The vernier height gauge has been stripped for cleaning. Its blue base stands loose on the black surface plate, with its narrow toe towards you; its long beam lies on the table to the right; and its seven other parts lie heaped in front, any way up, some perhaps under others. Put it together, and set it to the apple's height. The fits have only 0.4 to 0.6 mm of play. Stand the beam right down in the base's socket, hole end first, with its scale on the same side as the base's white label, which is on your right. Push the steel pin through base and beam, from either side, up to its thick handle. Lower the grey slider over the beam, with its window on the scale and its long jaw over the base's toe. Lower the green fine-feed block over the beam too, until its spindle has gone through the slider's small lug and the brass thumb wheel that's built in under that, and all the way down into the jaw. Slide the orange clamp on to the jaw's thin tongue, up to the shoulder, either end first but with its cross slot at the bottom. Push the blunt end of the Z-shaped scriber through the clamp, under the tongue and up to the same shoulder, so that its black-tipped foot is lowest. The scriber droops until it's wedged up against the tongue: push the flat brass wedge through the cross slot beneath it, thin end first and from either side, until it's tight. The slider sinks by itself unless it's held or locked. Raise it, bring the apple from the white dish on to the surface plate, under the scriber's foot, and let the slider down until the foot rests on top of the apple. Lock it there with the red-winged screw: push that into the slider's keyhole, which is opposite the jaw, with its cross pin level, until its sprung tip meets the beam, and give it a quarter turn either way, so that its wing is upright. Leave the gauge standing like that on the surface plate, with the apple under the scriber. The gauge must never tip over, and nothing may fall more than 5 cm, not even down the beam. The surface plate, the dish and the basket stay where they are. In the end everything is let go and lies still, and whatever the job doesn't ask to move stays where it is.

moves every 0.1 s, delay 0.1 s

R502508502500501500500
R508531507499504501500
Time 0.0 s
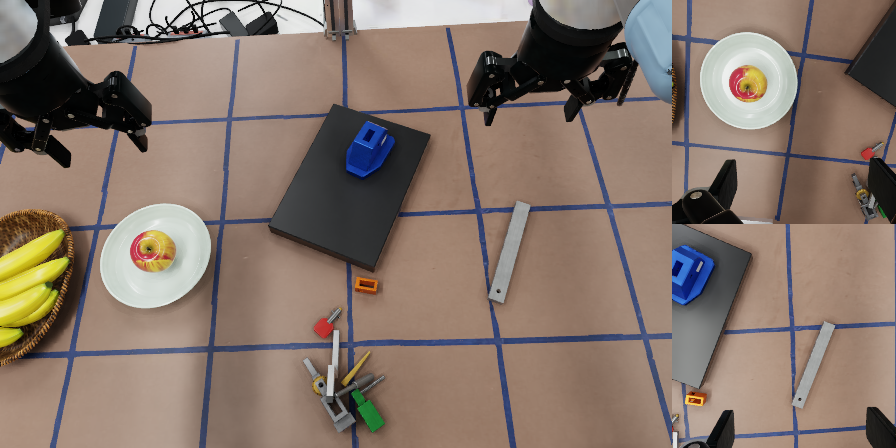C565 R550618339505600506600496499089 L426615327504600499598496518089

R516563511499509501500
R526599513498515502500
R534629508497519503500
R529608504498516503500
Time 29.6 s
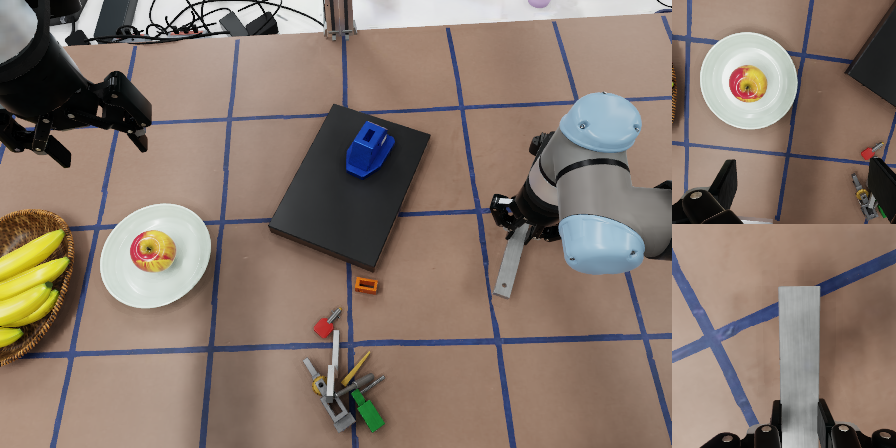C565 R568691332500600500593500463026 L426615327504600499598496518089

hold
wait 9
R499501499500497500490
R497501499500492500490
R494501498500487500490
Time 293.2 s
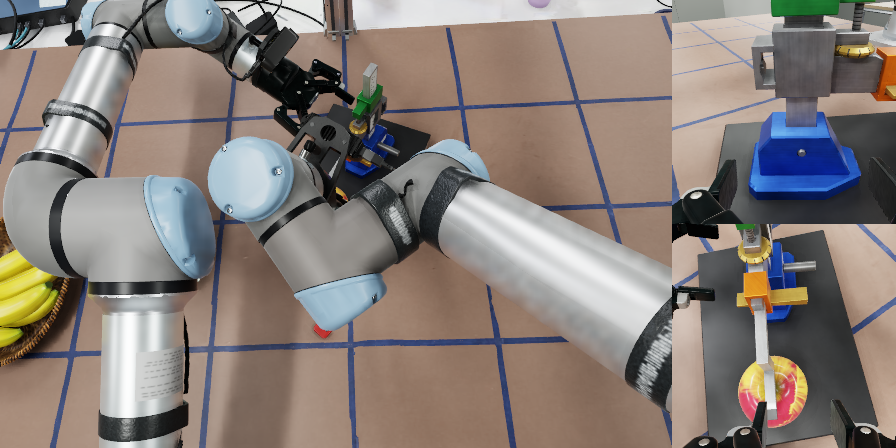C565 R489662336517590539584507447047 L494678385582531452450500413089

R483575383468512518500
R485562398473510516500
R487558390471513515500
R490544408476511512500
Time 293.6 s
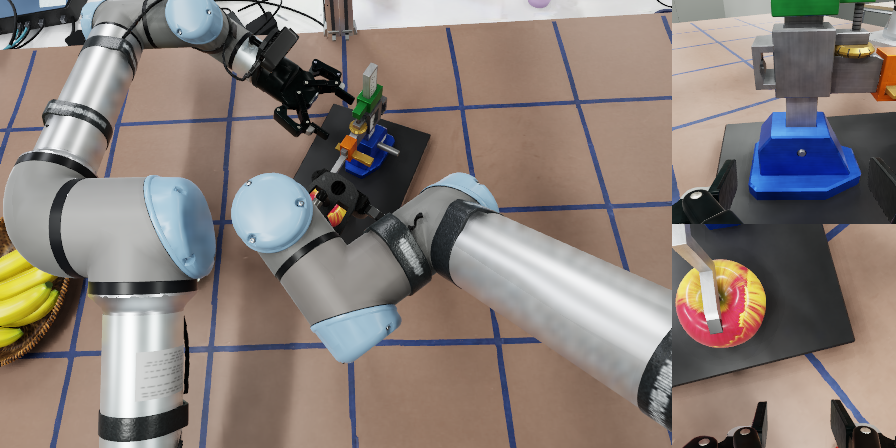C565 R485678315508598519580505440047 L494678385582531452450500413089

R494530432482508508500
R496518456488506505500
R498509476493503503500
R499504488497502501500
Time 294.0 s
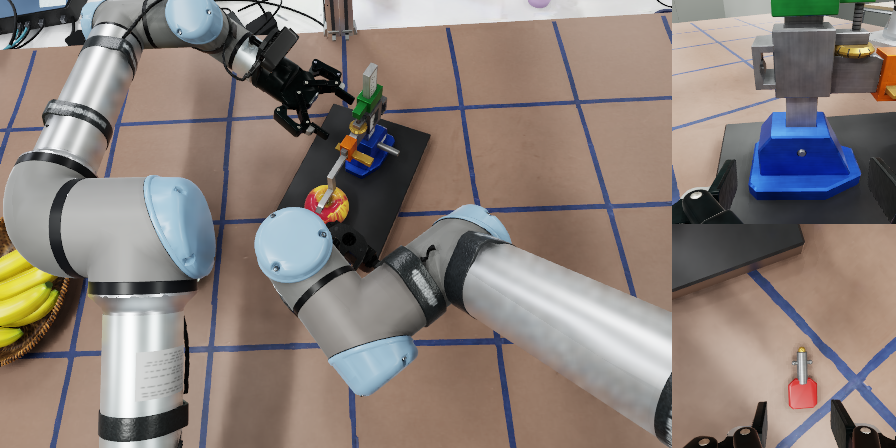C565 R484686297501600502575501433047 L494678385582531452450500413089

R499501494
R500500497
hold
hold
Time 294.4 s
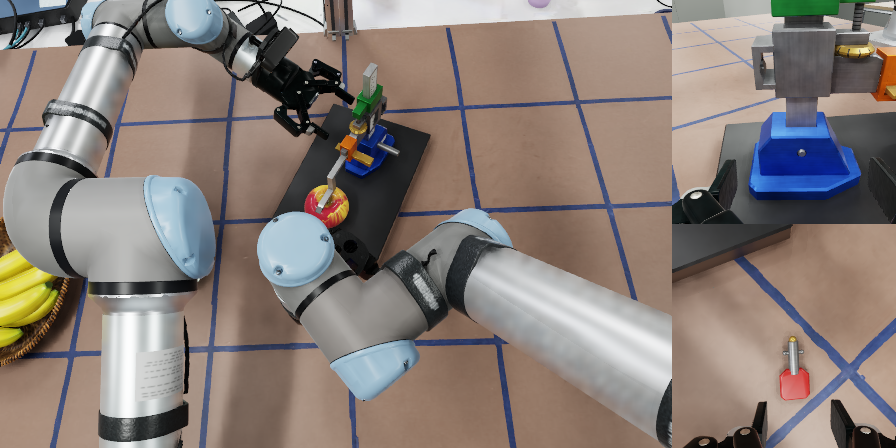C565 R484687295500600500574500432047 L494678385582531452450500413089

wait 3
R500506501500498500500
R500512502500496500500
R500517502500495500500
R500522501500496500500
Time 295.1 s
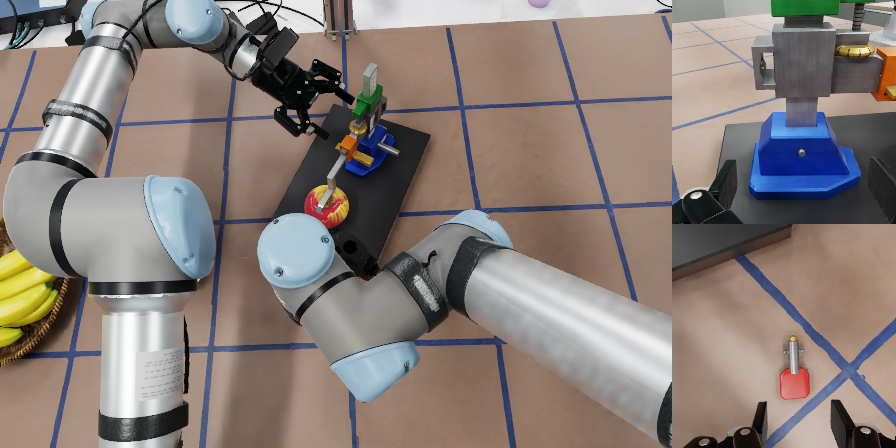C565 R484688295500600500574500433047 L494678385582531452450500413089

R500524501
R500526501
R501526500
R501526500
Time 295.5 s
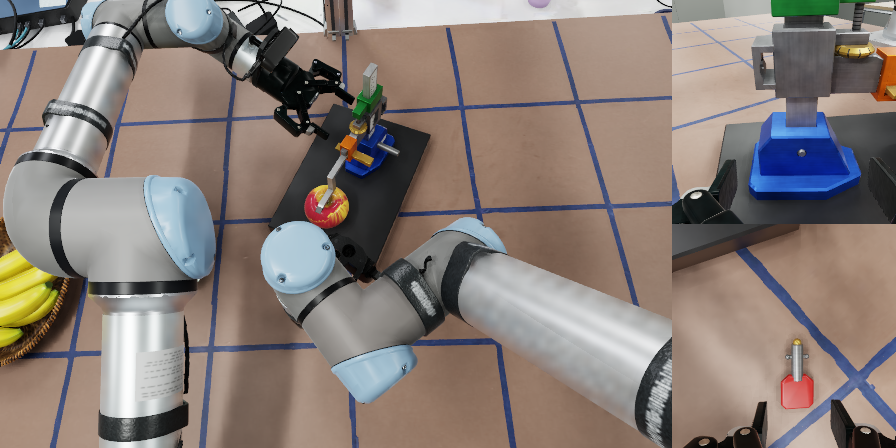C565 R483693295500600500576500435047 L494678385582531452450500413089

R501522500
R501517500
R501513501
R501510501
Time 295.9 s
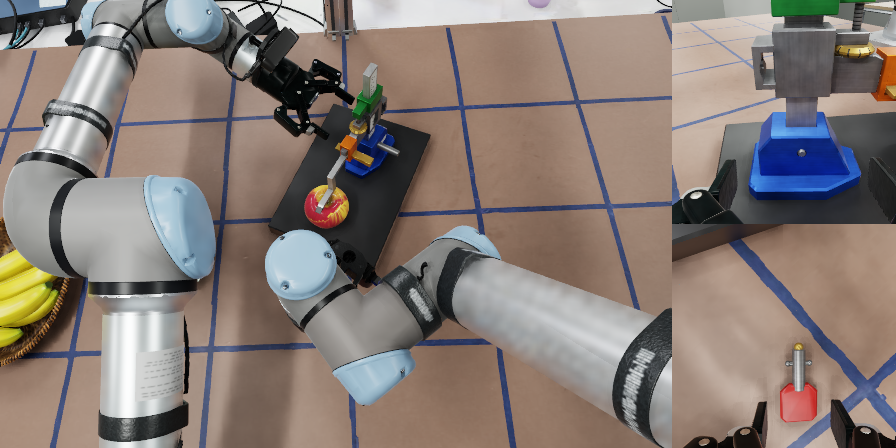C565 R483698295500600500576500436047 L494678385582531452450500413089

R501508501
R501508500
R500507500
R500506500
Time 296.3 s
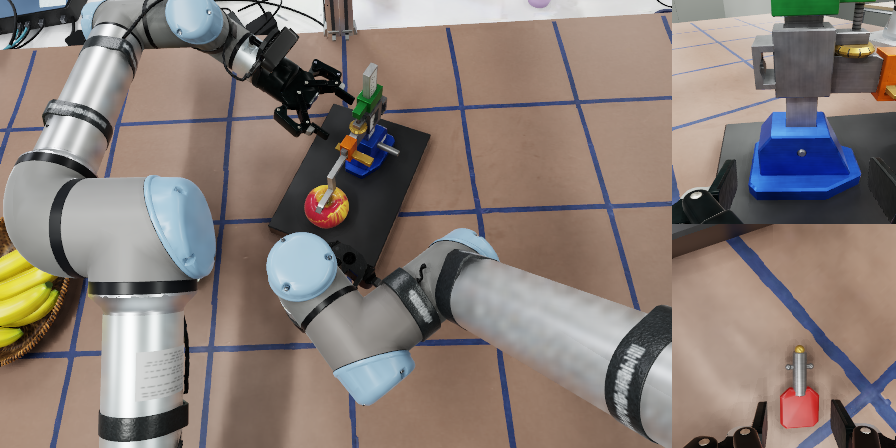C565 R484699295500600500576500436047 L494678385582531452450500413089

R500505500
R500503500499500500460
R501503500499500500460
R501502500500500500460
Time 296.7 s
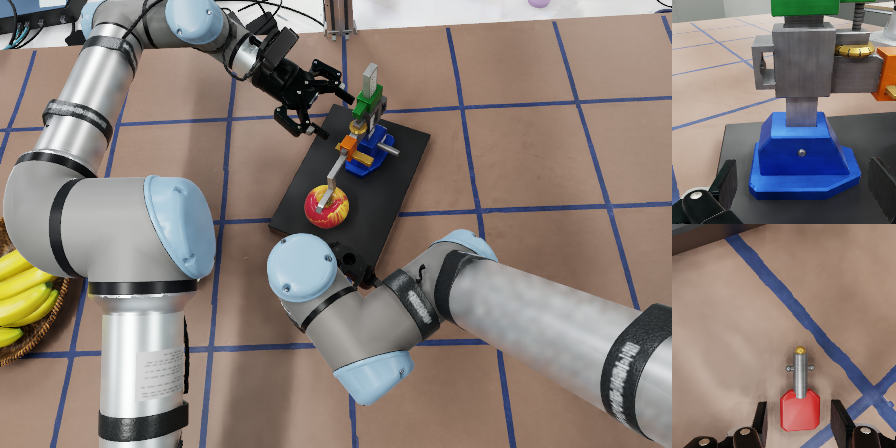C565 R483700295500600500576500436047 L494678385582531452450500413089

hold
R501501501500500500468
R500500500500500500473
R500500500500500500473
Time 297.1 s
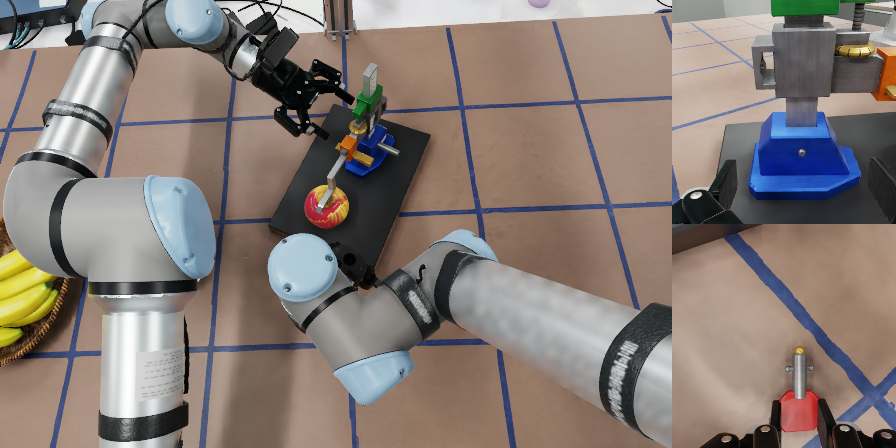C565 R483700295500600500576500436027 L494678385582531452450500413089

R500500500500500500473
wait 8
R501494500
R501488500
R501482500
R500476500
R499473501
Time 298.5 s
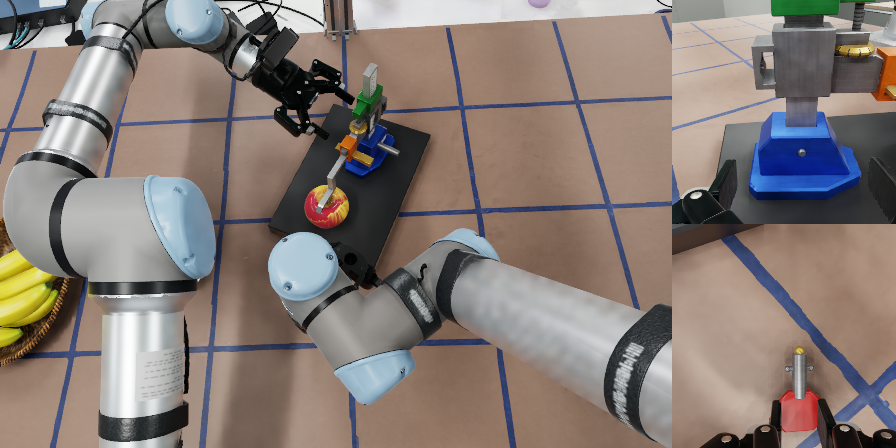C565 R484698294500600500576500436027 L494678385582531452450500413089

R499472501
R499476501
R498482501
R498488501
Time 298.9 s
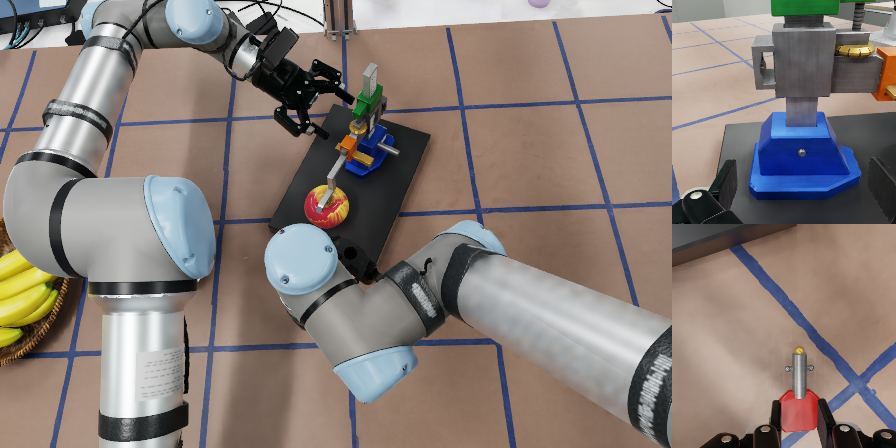C565 R484694295500600500576500436027 L494678385582531452450500413089

R498492501
R499494501
R499495501
R499496501
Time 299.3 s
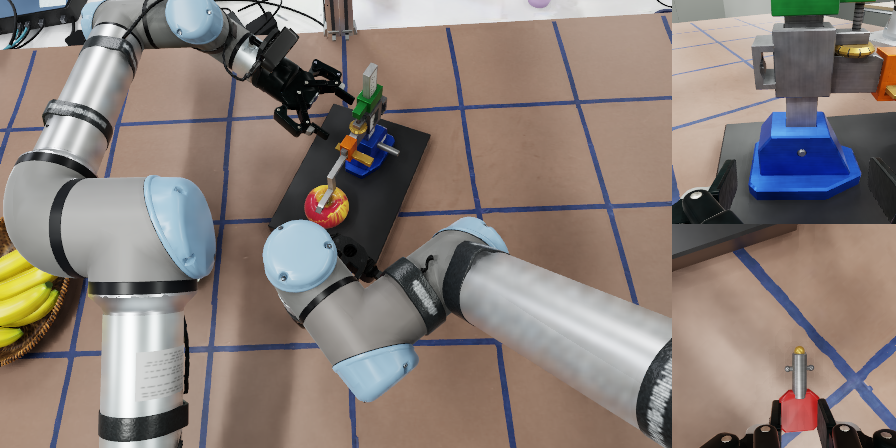C565 R484692295500600500576500435027 L494678385582531452450500413089

R499497501
hold
hold
hold
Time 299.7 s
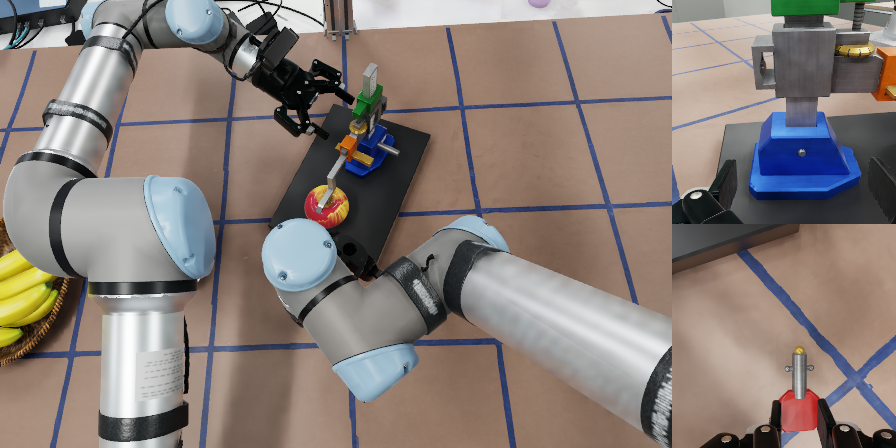C565 R484691295500600500576500436027 L494678385582531452450500413089

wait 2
R501500502500502500490
R503497511499506500490
R507491524499514500490
R513484540499522500490
R520478555499532500490
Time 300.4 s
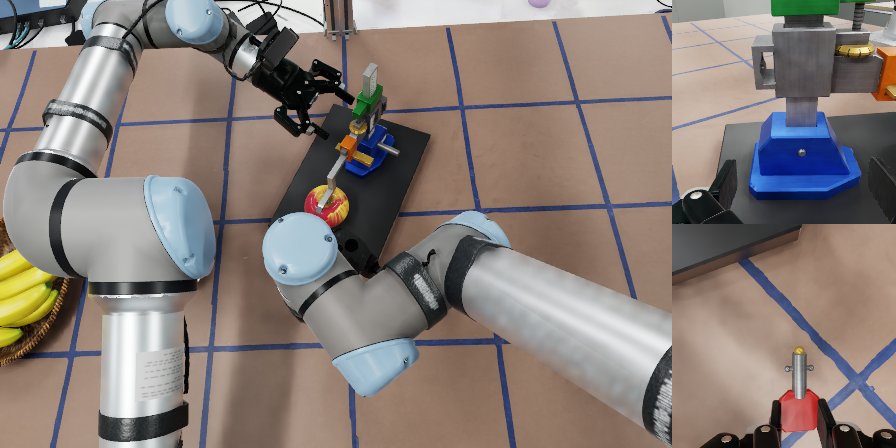C565 R484690297500600500573500432027 L494678385582531452450500413089

R528471569498540499490
R536464581498548499490
R546458589498554499490
R556452594498559500490
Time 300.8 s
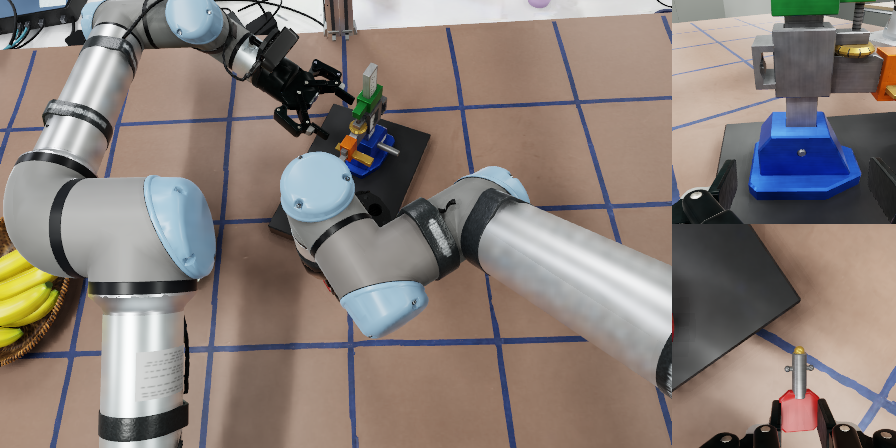C565 R490683313500600499549499413027 L494678385582531452450500413089

R565448596498562500490
R574445595498564500490
R559458571498550500490
R564457567498550500490
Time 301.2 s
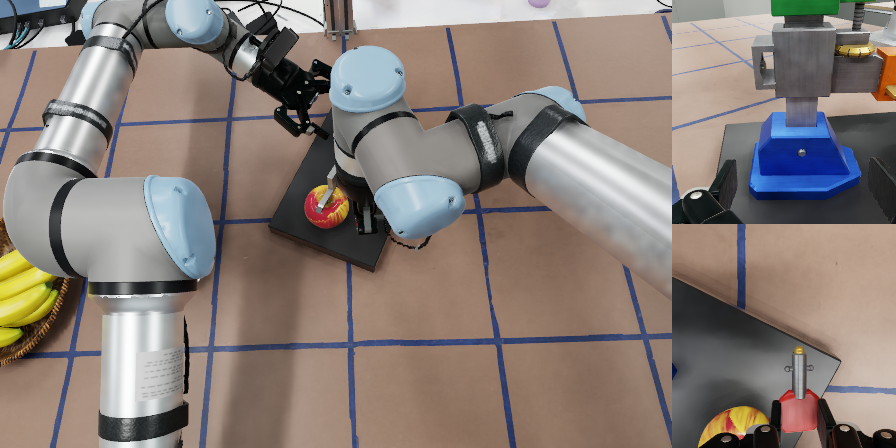C565 R504670336500600498501498400027 L494678385582531452450500413089

R568456563498550499490
R574453563498552499490
R578452560498552499490
R577454553498549499490
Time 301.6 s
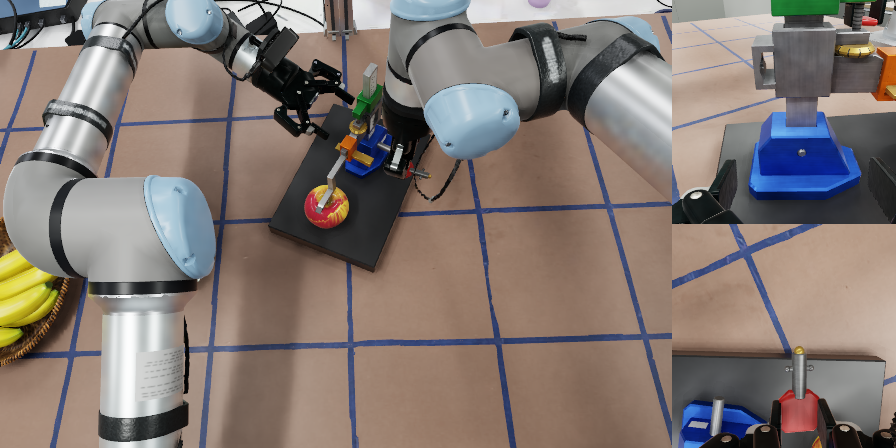C565 R519659352499600497460497408027 L494678385582531452450500413089

R570459544498544500490
R559467534498536500490
R544476524499527500490
R529485515499517500490
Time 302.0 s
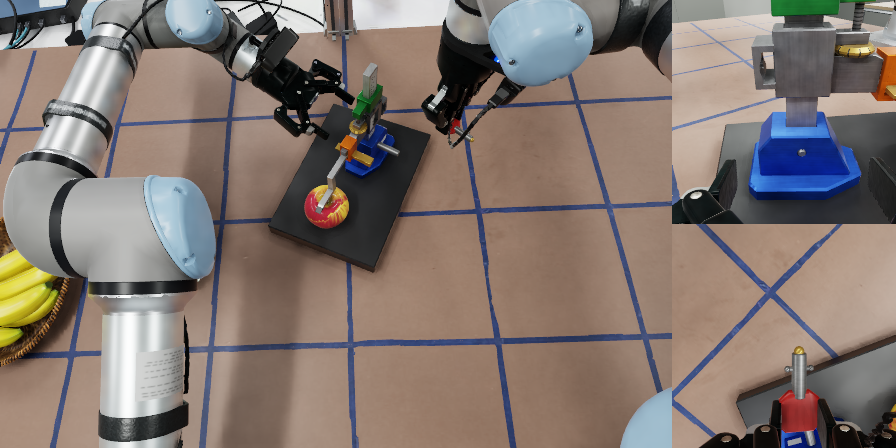C565 R537648364498600496427496432027 L494678385582531452450500413089

R517492508499510500490
R509497504499505500490
R505500502
R503501501
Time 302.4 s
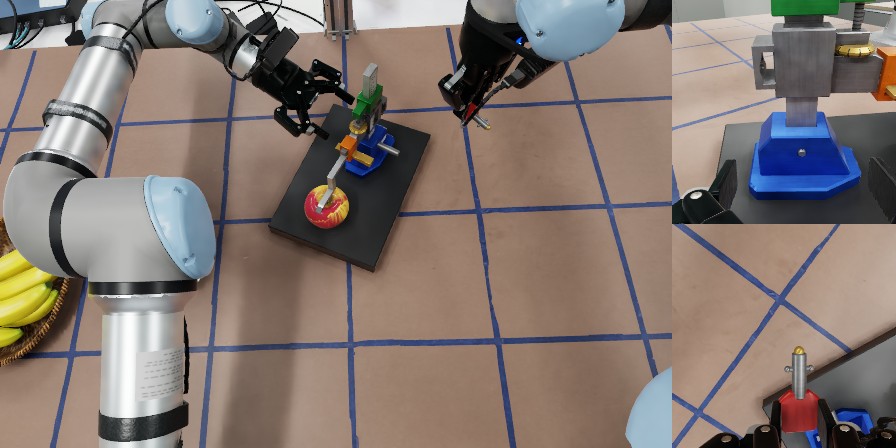C565 R541646366498600496422496438027 L494678385582531452450500413089

R502502501
R501502501
hold
hold
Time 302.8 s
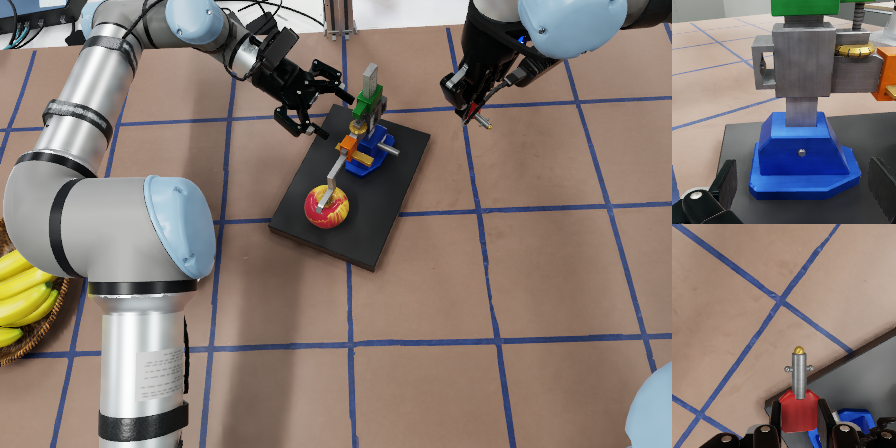C565 R542646366498600496421496438027 L494678385582531452450500413089

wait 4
R499500501500501500490
R497500505500504500490
R494502511500509500490
R490504518500515500490
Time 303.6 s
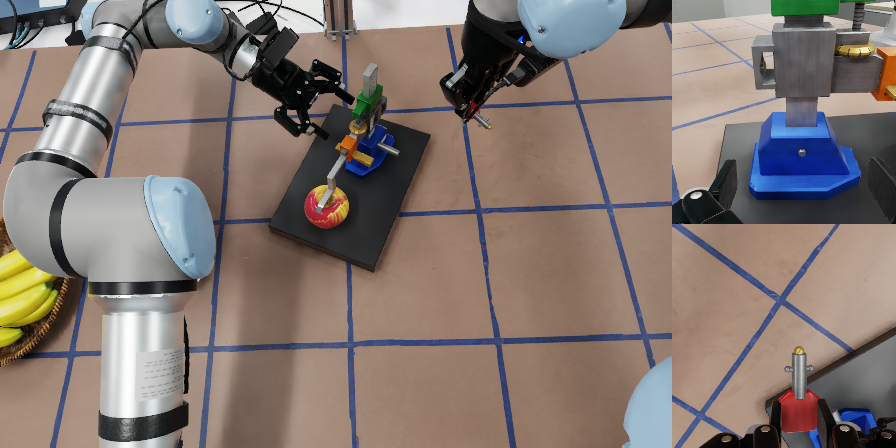C565 R541646367498600495421495439027 L494678385582531452450500413089

R486506525500521500490
R482508531499527499490
R479511537499532499490
R475514541498536499490
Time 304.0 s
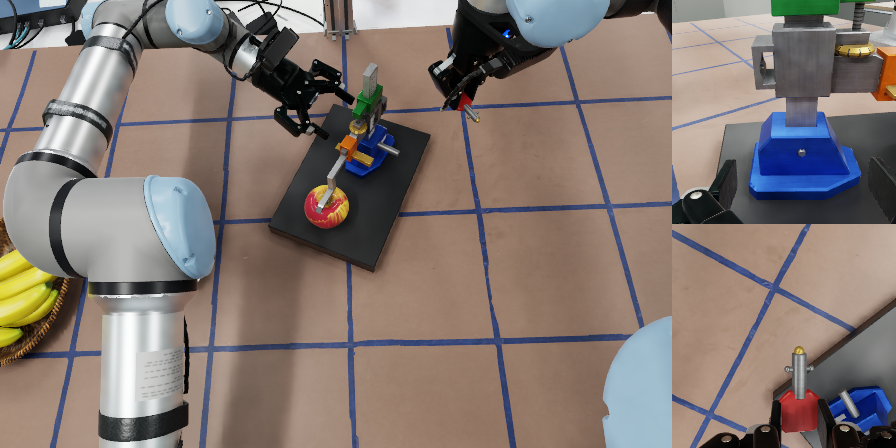C565 R538648374497600496410496456027 L494678385582531452450500413089

R473517544498539499490
R471519545498541499490
R469521545498542499490
R469523544498543499490
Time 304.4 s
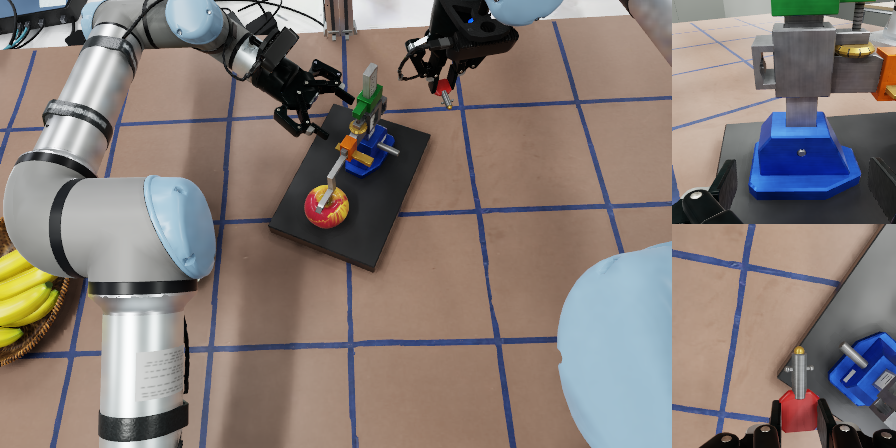C565 R532651383497600495402496483027 L494678385582531452450500413089

R469525541498542499490
R470525538498541499490
R471525534498538499490
R474524530499534499490
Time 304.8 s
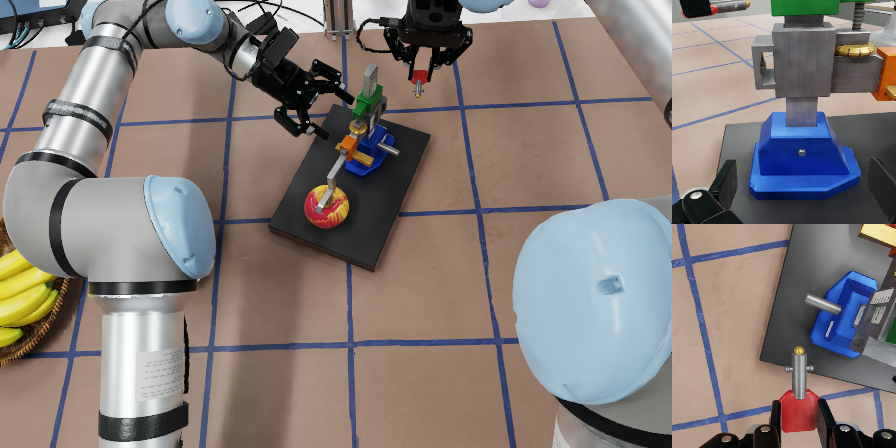C565 R525657393496600495402497518027 L494678385582531452450500413089

R477521525499530499490
R481518520499524499490
R486513514499518499490
R490509509499511499490
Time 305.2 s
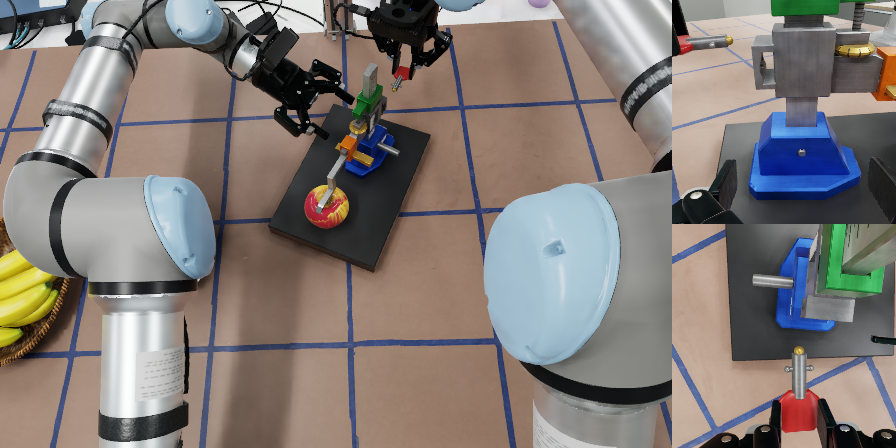C565 R519662400496600495410498543027 L494678385582531452450500413089

R494505505499506500490
R497503502500503500490
R498502500
hold
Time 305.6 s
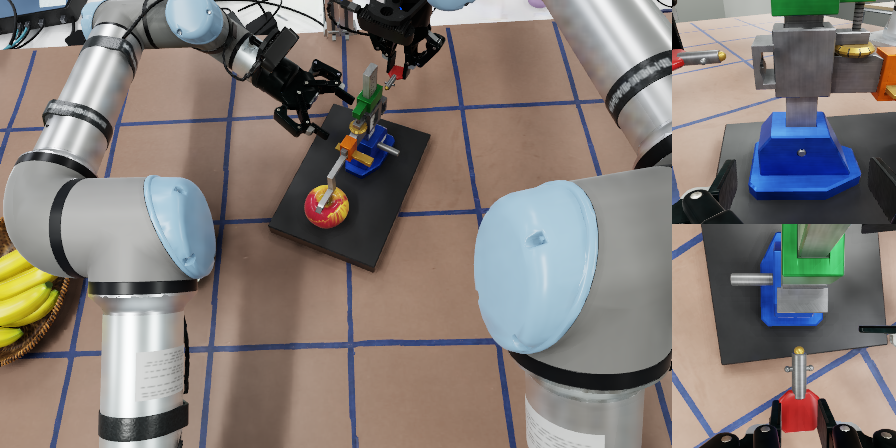C565 R518663401496600495413498549027 L494678385582531452450500413089

hold
hold
hold
hold
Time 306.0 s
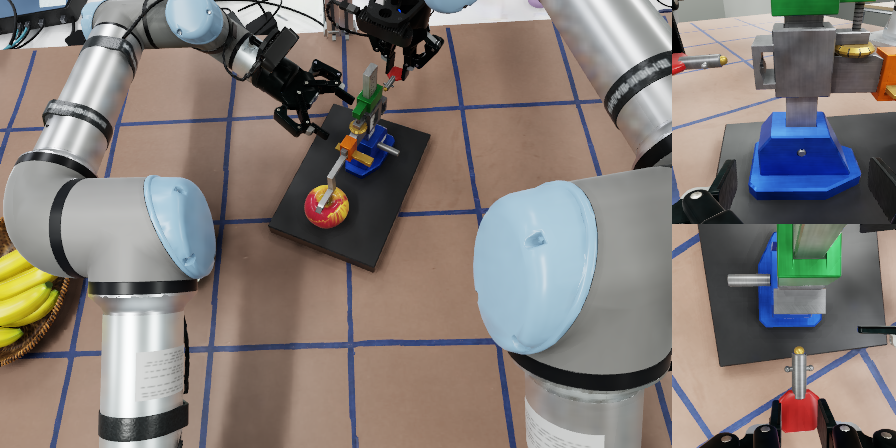C565 R517664401495600495413498550027 L494678385582531452450500413089

R501498500
R501497500
R501497501
R501498501
hold
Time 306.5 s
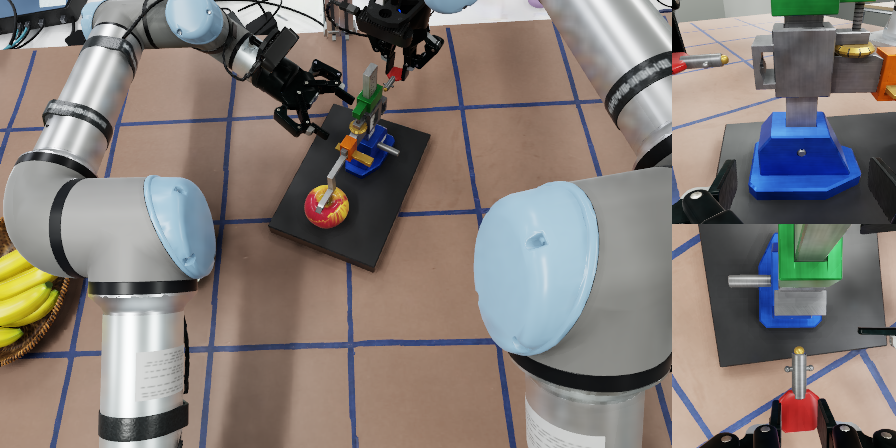C565 R517664401495600495413498550027 L494678385582531452450500413089

hold
L504502496
L508503494
L512505491
L514503491
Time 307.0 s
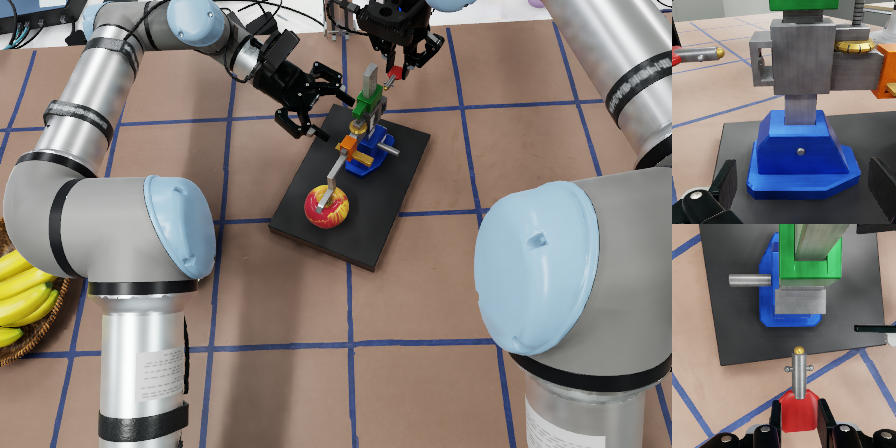C565 R517663401495600496413498550027 L494679384582530452450499413089

L514504491
L514503492
L513503492
L512502493
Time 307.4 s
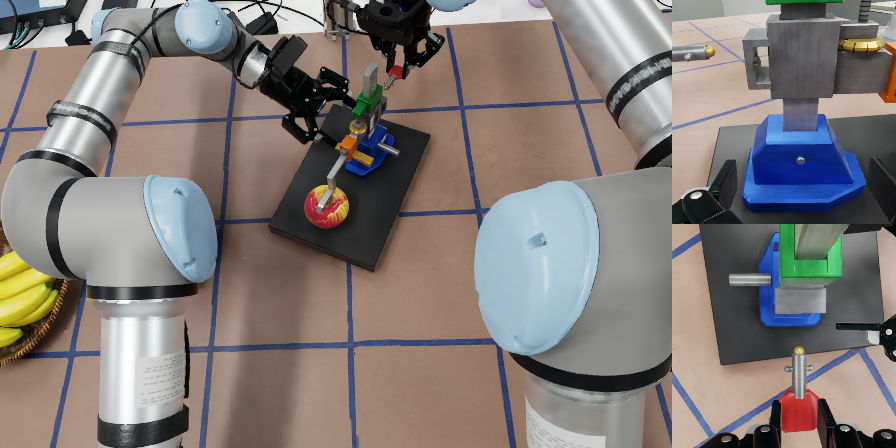C565 R517663401495600496413498550027 L497680382582531452450499413089

L511502494
L510501495
L509501495
L508501496
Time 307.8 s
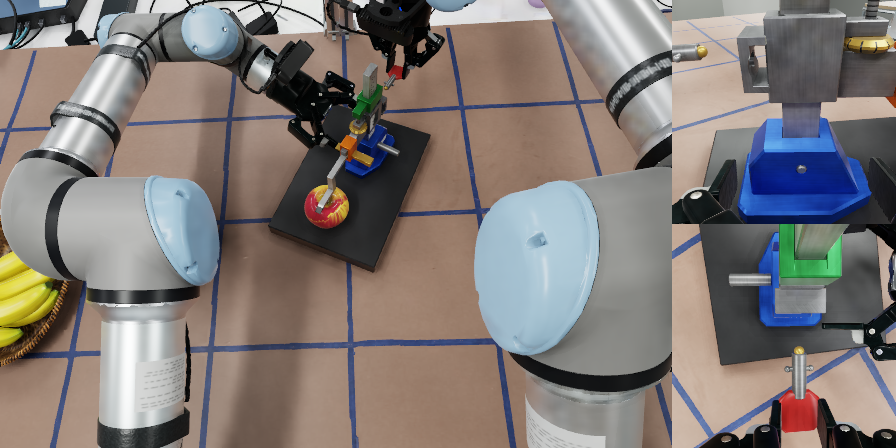C565 R517663401495600496413498550027 L500681380582531452450499413089

L508501496
L507500497
L506500497
L506500497
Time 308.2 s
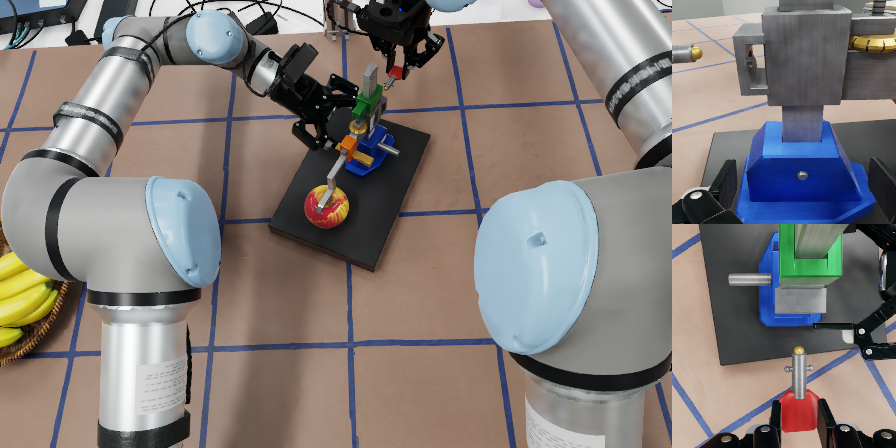C565 R517663401495600496413498550027 L502682379582531452450499413089

L505500497
L505499498
L505499498
L504499499
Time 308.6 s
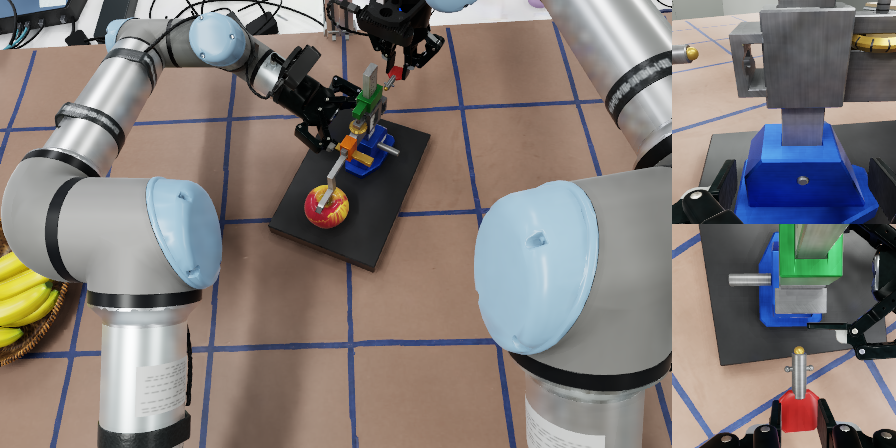C565 R517664401495600495413498550027 L503682378582531452450499413089

L504499499
L503499499
L503499499
L503499498
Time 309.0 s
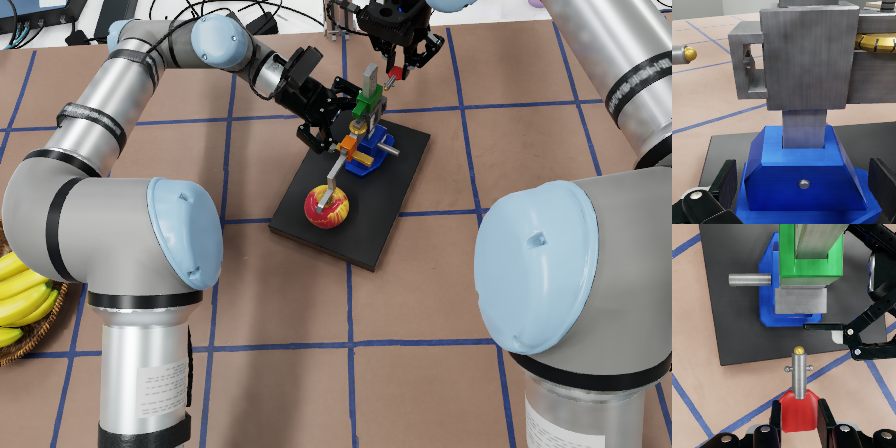C565 R517664401495600495413498550027 L504682378582531452450499413089

L503499498
L503499498
L503499499
L504499499
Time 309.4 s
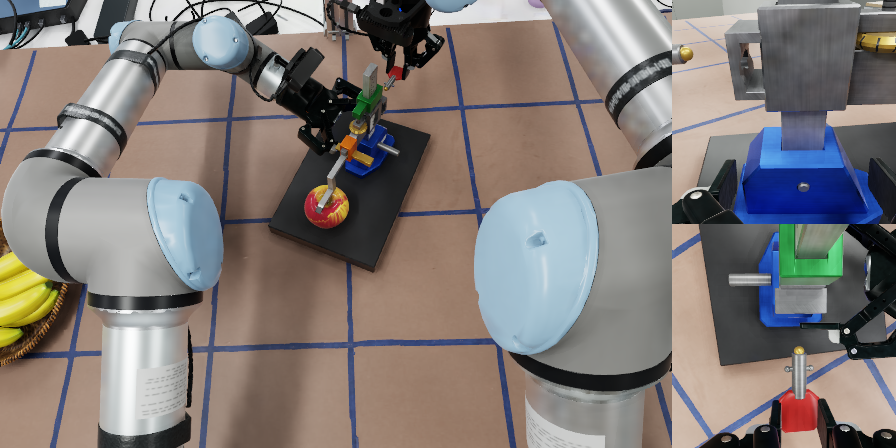C565 R517664401495600495413498550027 L504683378582531452450499413089

L503499499
L503498499
L502498500
L501498500500499500460
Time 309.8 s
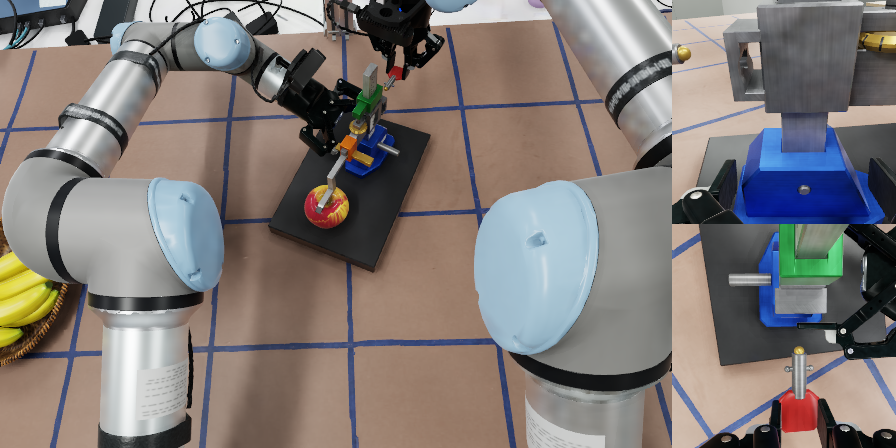C565 R517664401495600495413498550027 L505683377582531452450499413089

L501498500500499500460
L501498500500499500460
hold
L500499500500500500460
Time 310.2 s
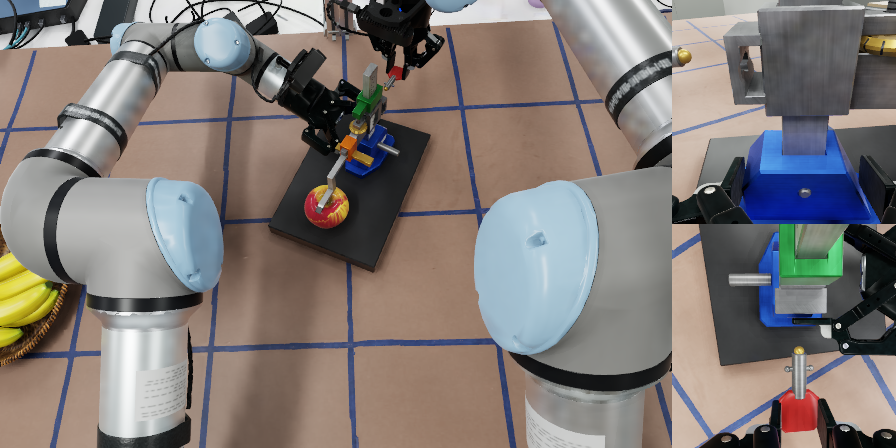C565 R517664401495600495413498550027 L505682377583531453451499413077

L500499500500500500460
L500499500500500500460
L500499500500500500460
hold
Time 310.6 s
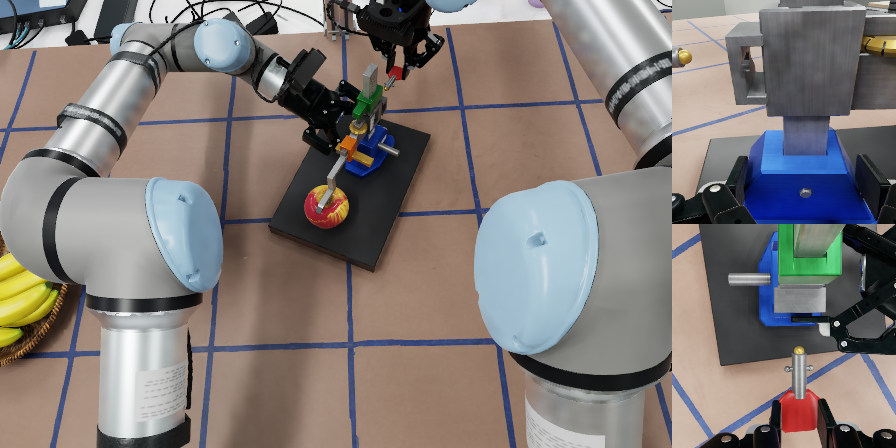C565 R517664401495600495413498550027 L505682377583531453451499413075

hold
R499500498501500501490
R498500497502500502490
R497500495503500502490
R497499495504500503490
R498499495504501503490
R498499495504501503490
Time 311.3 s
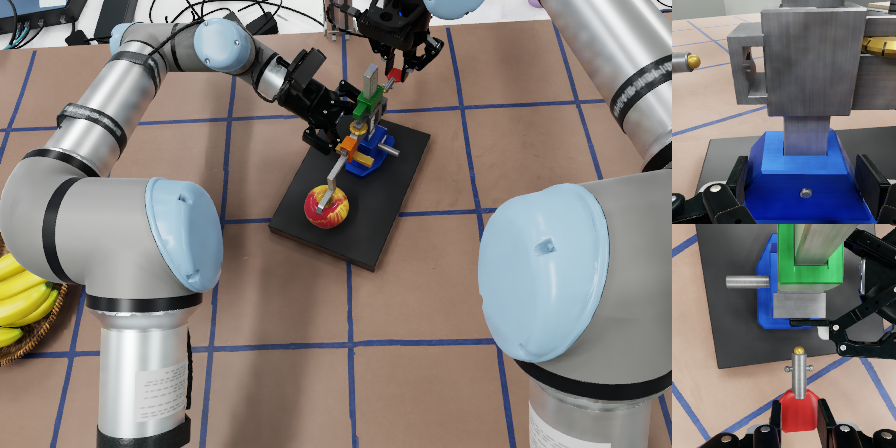C565 R517664400494600497413496550027 L505682377583530453451499413075

R498499496503501503490
R499499496503501503490
R499499497503500503490
R499499497503500502490
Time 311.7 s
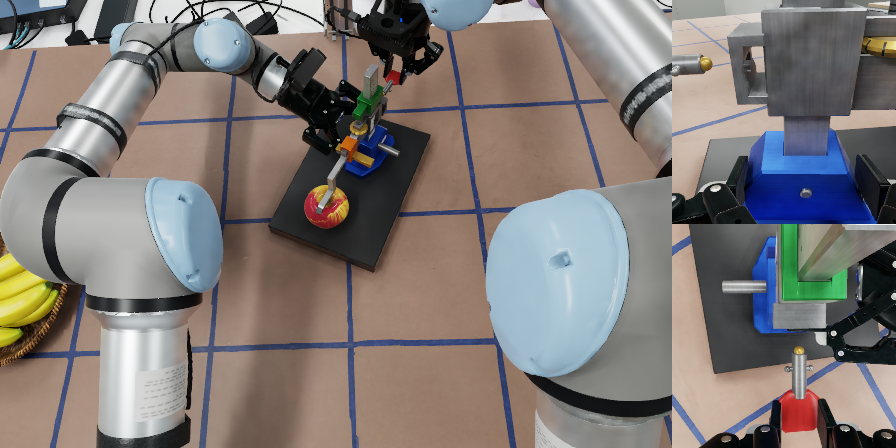C565 R516664399491600500414492550027 L505682377583530453451499413075

R499499497503500502490
R499499497503500502490
R499499497503500502490
R499499497503500503490
